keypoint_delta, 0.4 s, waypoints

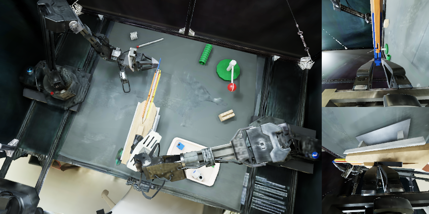R -86 797 84, -22 85 48, -59 28 -76, 0. L -20 819 405, 97 1 -26, -1 100 1, 20. Camera 936, 0 97 25, 100 0 0

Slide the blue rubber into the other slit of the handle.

R500500500 L498497496501477499500518499
